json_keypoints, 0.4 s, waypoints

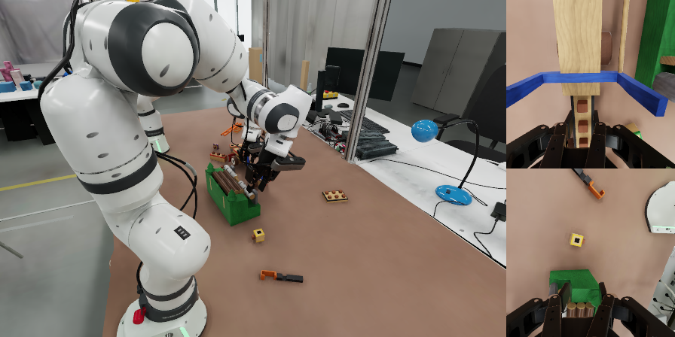R 310 -292 201, -36 10 -93, -91 -26 32, 50. L 419 74 72, -8 13 -99, -98 -17 5, 32. Camera 53 -936 716, 30 79 -53, 93 -36 0
{"right": {"points": [352.5, -303.7, 312.2, 341.5, -283.0, 189.4, 277.9, -301.4, 211.9]}, "left": {"points": [427.6, 57.8, 190.6, 393.1, 69.2, 73.3, 444.1, 77.9, 70.6]}}

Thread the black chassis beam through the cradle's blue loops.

{"right": {"points": [352.6, -303.7, 312.2, 341.5, -283.0, 189.5, 278.1, -301.4, 211.9]}, "left": {"points": [421.6, 57.3, 187.5, 403.7, 68.3, 68.9, 423.6, 72.0, 68.0]}}
